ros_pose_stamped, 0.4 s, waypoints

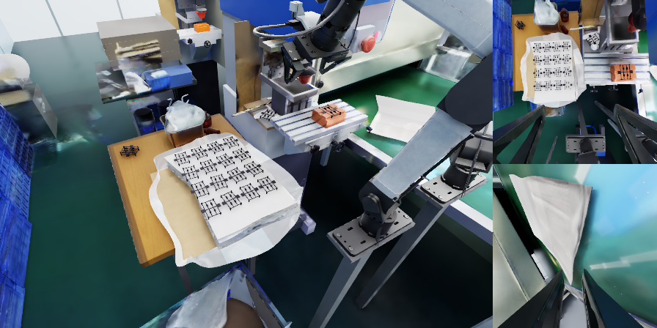R 252 -420 53, 65 -42 -64, -43 50 -75, 28. L 274 204 454, 45 -1 -89, 0 -100 1, 98. Camera -176 594 690, 66 -34 -67, -46 -89 0
right_pose: {position: {x: 0.2520, y: -0.4200, z: 0.0526}, orientation: {x: -0.357, y: 0.832, z: -0.352, w: 0.237}}
right_gripper: {position: 0.0284}
left_pose: {position: {x: 0.2745, y: 0.2042, z: 0.4535}, orientation: {x: 0.973, y: 0.003, z: 0.231, w: 0.007}}
left_gripper: {position: 0.0981}

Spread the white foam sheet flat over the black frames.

right_pose: {position: {x: 0.2607, y: -0.4163, z: 0.0561}, orientation: {x: -0.316, y: 0.827, z: -0.392, w: 0.250}}
left_gripper: {position: 0.0982}
